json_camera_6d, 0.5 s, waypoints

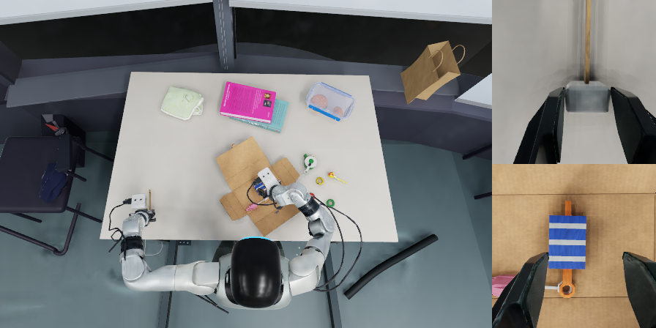R 78 88 1045, -29 -12 95, 85 -49 19, 53. L -389 194 1035, -8 -6 100, 99 -10 7, 34. Camera 1079, 1 -33 -94
{"right": {"position": [0.078, 0.088, 1.045], "rotation": [-0.443, -0.863, -0.242, 0.850, -0.491, 0.193], "gripper": 0.053}, "left": {"position": [-0.389, 0.194, 1.035], "rotation": [-0.094, -0.993, -0.070, 0.993, -0.099, 0.070], "gripper": 0.034}}

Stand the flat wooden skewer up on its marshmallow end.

{"right": {"position": [0.143, 0.096, 1.030], "rotation": [-0.430, -0.837, -0.339, 0.831, -0.514, 0.215], "gripper": 0.054}, "left": {"position": [-0.385, 0.190, 1.027], "rotation": [0.022, -0.998, -0.064, 0.971, 0.006, 0.238], "gripper": 0.023}}
